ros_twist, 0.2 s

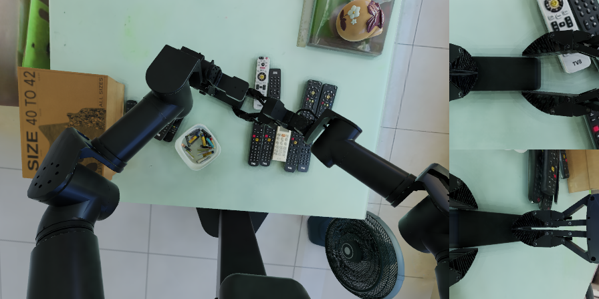R 405 66 22, 28 77 -57, 94 -34 0, 51. L 437 151 38, -6 -16 -98, -94 34 0, 0. Camera 330 112 788, -13 -2 -99, 10 -100 0

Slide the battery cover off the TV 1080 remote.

right_twist: {linear: {x: 0.000, y: 0.000, z: 0.000}, angular: {x: 0.00, y: 0.00, z: 0.00}}
right_gripper: {position: 0.010}
left_twist: {linear: {x: 0.002, y: -0.001, z: -0.010}, angular: {x: 0.00, y: 0.00, z: 0.00}}
left_gripper: {position: 0.000}
